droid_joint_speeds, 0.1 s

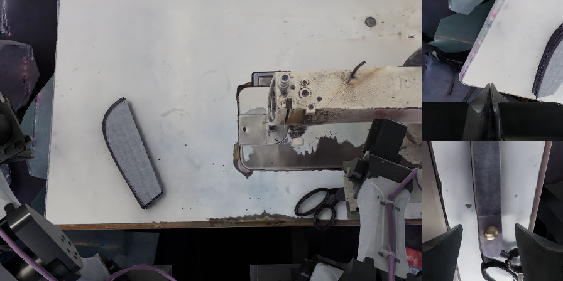R joints -22 76 36 -42 18 66, 179 -285 21, 1 -33 -94, -100 -2 0, 62. L joints 35 97 78 -66 8 5, 248 336 117, 15 -7 -99, 48 -87 14, 0. Camera 45 3 1059, 23 0 -97, -1 -100 0

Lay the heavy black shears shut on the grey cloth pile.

[-0.04, 0.00, 0.01, -0.02, -0.05, 0.05, 0.34, 0.00, 0.00, 0.00, 0.00, 0.00, 0.00, 1.00]
